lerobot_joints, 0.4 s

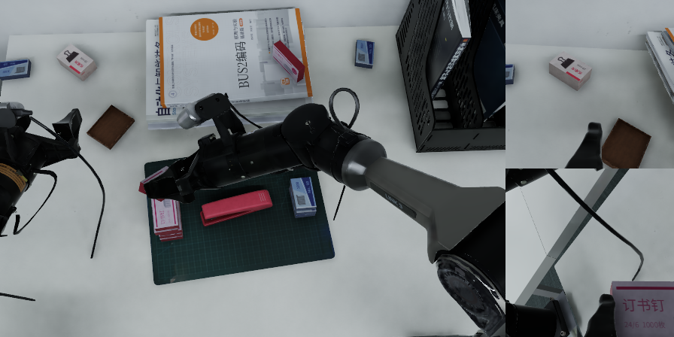R joints 39 105 -66 78 45 -57, 262 95 178, -2 86 -51, 62 -39 -68, 68. L joints 5 76 -30 44 -18 -47, 360 271 180, 88 -13 -46, -7 -99 13, 73. Camera -3 -10 854, 38 -2 -93, -3 -100 0
{"right_j1.pos": 38.6, "right_j2.pos": 104.9, "right_j3.pos": -66.2, "right_j4.pos": 77.8, "right_j5.pos": 44.8, "right_j6.pos": -57.3, "right_grip.pos": 67, "left_j1.pos": 4.7, "left_j2.pos": 76.0, "left_j3.pos": -29.9, "left_j4.pos": 43.7, "left_j5.pos": -18.4, "left_j6.pos": -46.7, "left_grip.pos": 72}

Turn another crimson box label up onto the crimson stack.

{"right_j1.pos": 39.6, "right_j2.pos": 108.1, "right_j3.pos": -68.5, "right_j4.pos": 73.4, "right_j5.pos": 43.5, "right_j6.pos": -75.2, "right_grip.pos": 61, "left_j1.pos": 4.7, "left_j2.pos": 87.1, "left_j3.pos": -43.3, "left_j4.pos": 40.9, "left_j5.pos": -3.3, "left_j6.pos": -41.9, "left_grip.pos": 75}
